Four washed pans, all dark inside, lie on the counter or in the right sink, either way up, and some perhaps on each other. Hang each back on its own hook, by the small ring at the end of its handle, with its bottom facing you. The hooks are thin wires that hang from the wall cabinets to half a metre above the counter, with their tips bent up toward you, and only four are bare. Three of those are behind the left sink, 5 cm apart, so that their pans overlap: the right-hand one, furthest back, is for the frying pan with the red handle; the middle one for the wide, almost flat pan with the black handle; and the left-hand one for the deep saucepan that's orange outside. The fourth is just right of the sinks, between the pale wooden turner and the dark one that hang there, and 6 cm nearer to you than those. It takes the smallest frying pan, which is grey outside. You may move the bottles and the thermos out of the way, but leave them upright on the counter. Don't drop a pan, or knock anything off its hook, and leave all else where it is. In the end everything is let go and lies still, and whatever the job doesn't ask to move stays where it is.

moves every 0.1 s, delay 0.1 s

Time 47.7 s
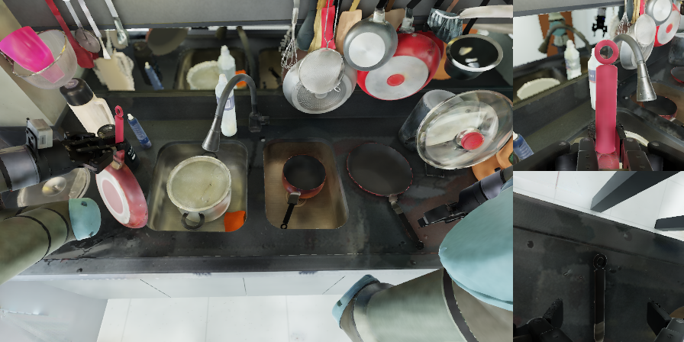C557 R618671320474597503406476477087 L418627354556544570577504436022

L494491491505488497490
L494490490506487497490
L495489491505488497490
L496488490505490497490
L497487490504490498490
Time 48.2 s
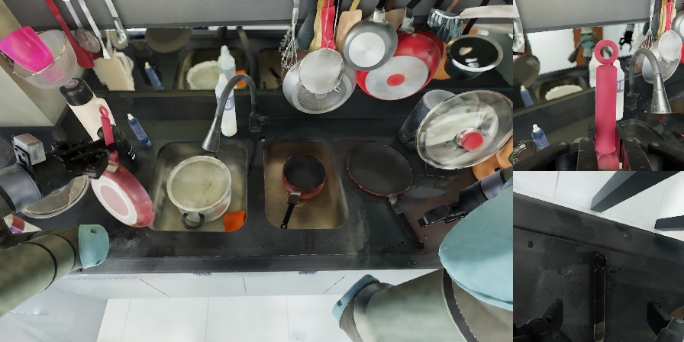C557 R618671320474597503406476477087 L416623350545536582587504451022

L497488490504491498490
L499492494503494499490
L499496498
hold
hold
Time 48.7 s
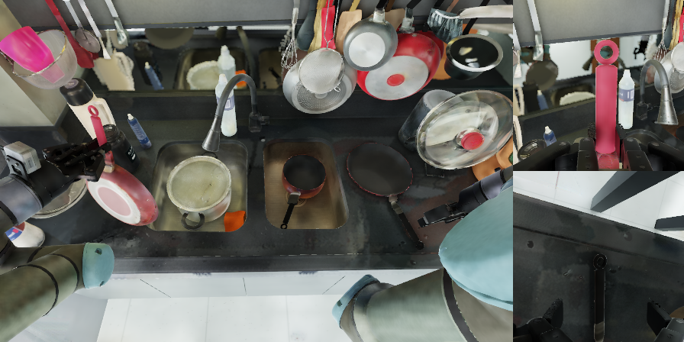C557 R618671320474597503406476477087 L415620347537532587591505460022

hold
L506489519501499500490
L523464560505496498490
L545440591509494496490
L548442581509494495490
L529469540505497497490
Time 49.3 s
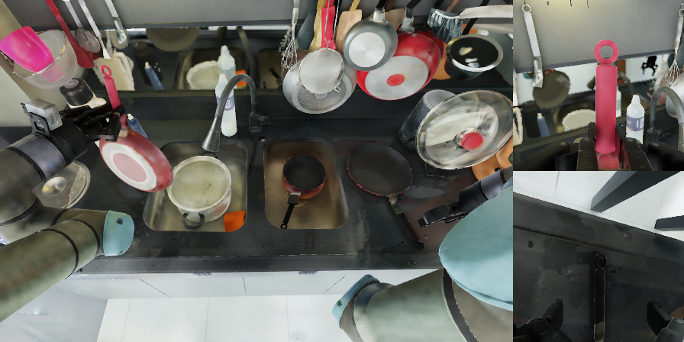C557 R618671320474597503406476477087 L425606369533524591593505465022

L508492510
hold
hold
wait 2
L500497507500499501490
L501490526501496501490
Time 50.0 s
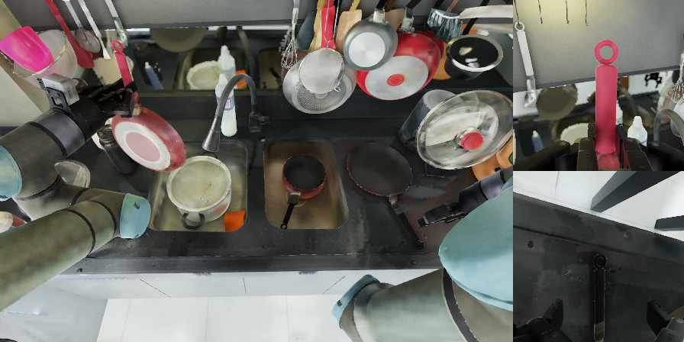C557 R618671320474597503406476477087 L430601376532521592594504466022

L502480552502492502490
L505473572503489502490
L507468581503487502490
L511468580503487502490
L512470571503487501490
